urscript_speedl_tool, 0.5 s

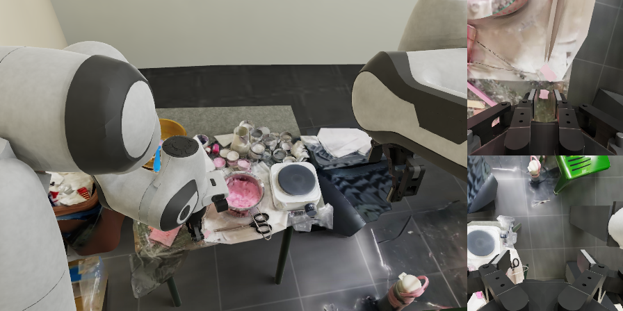R 261 526 402, 2 100 -4, 10 -4 -99, 85. L -107 846 474, -1 100 0, 33 0 -94, 22. Camera 870, -1 76 65, 100 1 0

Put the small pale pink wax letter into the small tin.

speedl(in_tool([0.000, 0.000, 0.000, 0.00, 0.00, 0.00]), a=5) # right
rq_move(0) # right
speedl(in_tool([0.000, -0.001, 0.002, 0.00, 0.00, 0.00]), a=5) # left
rq_move(190) # left
